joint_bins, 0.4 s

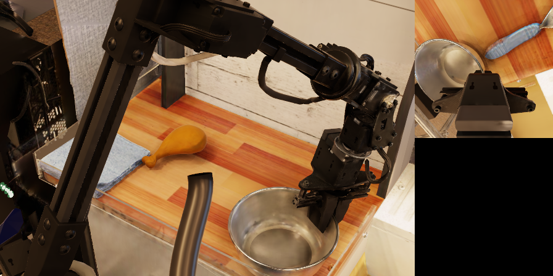R joints -23 27 10 2 66 -83, 297 -115 34, -20 13 -97, 84 -50 -24, 5. Camera -190 -286 551, 65 43 -63, 55 -83 0

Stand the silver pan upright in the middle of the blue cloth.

128 112 120 128 152 130 0
